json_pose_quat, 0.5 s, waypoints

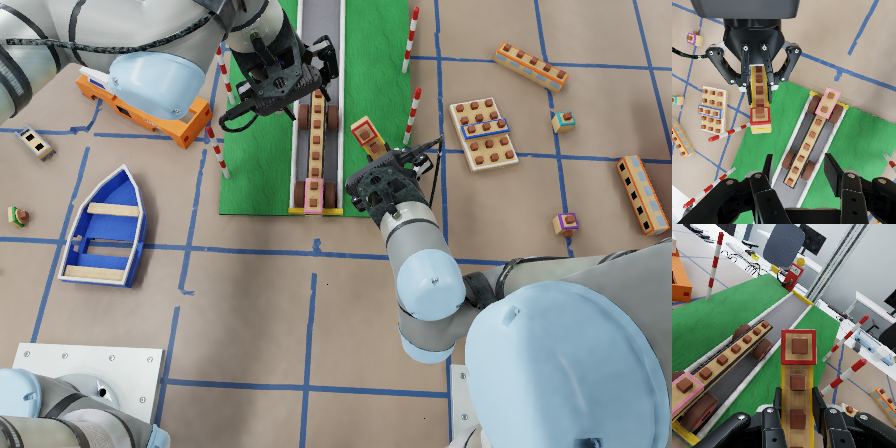R 428 -106 176, 87 17 -47, 40 -80 45, 31. L 444 11 287, 11 -30 -95, -38 87 -32, 55. Camera -4 -44 900, 39 1 -92, 5 -100 1
{"right": {"position": [0.428, -0.106, 0.176], "rotation": [0.087, 0.801, 0.306, 0.508], "gripper": 0.031}, "left": {"position": [0.444, 0.011, 0.287], "rotation": [0.024, -0.202, 0.966, -0.162], "gripper": 0.055}}

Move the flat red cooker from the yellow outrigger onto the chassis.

{"right": {"position": [0.428, -0.105, 0.177], "gripper": 0.000}, "left": {"position": [0.436, -0.040, 0.278], "rotation": [0.040, -0.219, 0.949, -0.223]}}
